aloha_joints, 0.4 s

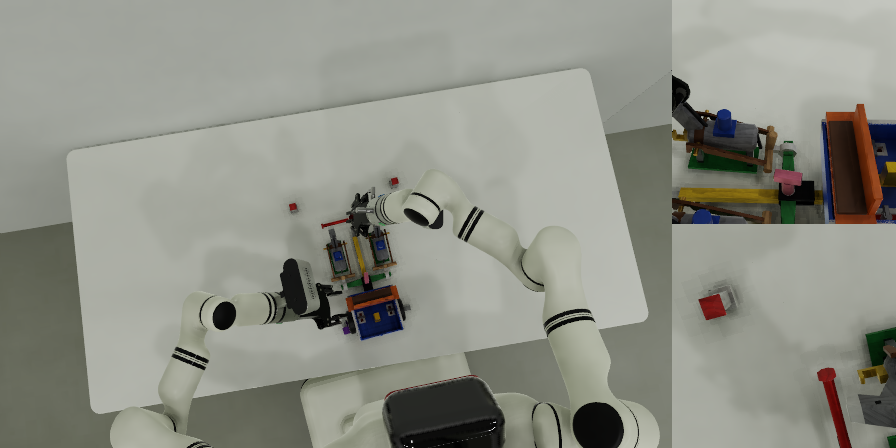R joints 74 104 -129 -48 76 61 -216, 436 3 89, 16 33 -93, -96 26 -7, 11. L joints -29 -86 122 84 -96 -66 62, 264 78 111, -9 -65 -76, -99 1 11, 41. Camera 222 81 1385, 16 -3 -99, -25 -97 -1
[-0.511, -1.499, 2.124, 1.473, -1.678, -1.145, 1.080, 0.69, 1.287, 1.818, -2.248, -0.834, 1.320, 1.060, -3.765, 0.18]

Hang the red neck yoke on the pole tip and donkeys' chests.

[-0.506, -1.499, 2.126, 1.479, -1.675, -1.142, 1.077, 0.70, 1.287, 1.823, -2.248, -0.824, 1.320, 1.056, -3.771, 0.00]
